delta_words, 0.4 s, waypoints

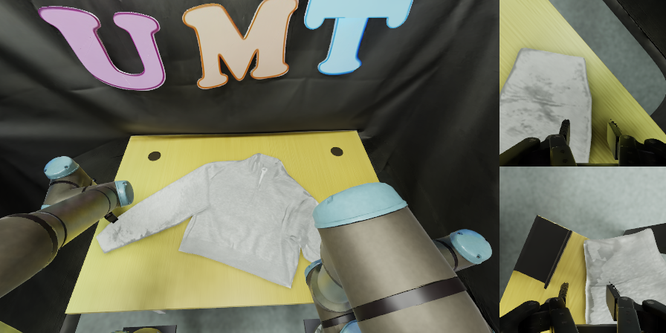R 517 853 191, 0 100 0, -89 0 -45, 44. L -536 854 409, 1 100 0, -76 0 65, 44. Camera 901, 1 79 61, 100 -1 0

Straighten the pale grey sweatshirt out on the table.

R down 25 tipaway 0 close 1 L down 25 away 1 cw 1 tipleft 1 close 1
